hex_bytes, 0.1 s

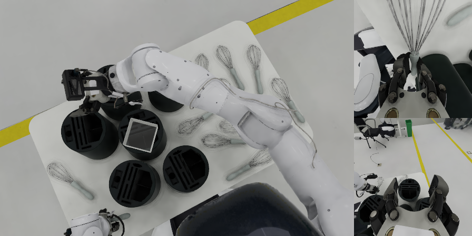R -287 803 221, -91 34 -24, -26 0 97, 83. L -232 1145 -121, 4 100 3, -28 -2 96, 13. Camera 1227, 0 98 21, 100 0 0

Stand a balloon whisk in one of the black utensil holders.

8008008008008008004DB81E85D7727AE7A88D1FFF
